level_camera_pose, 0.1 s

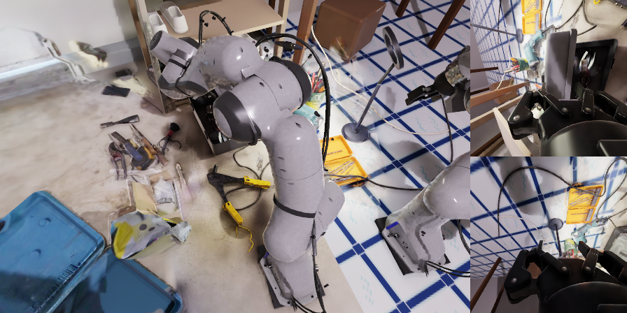R 619 697 725, -6 93 36, -99 0 -17, 88. L -47 798 890, 57 79 23, -73 61 -30, 76. Camera 1056, 0 81 58, 100 0 0
R655674431494593536401500483088 L488699473557579523427561470076

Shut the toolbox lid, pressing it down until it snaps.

R655674431494593536401500483089 L493686477552583521423556470035
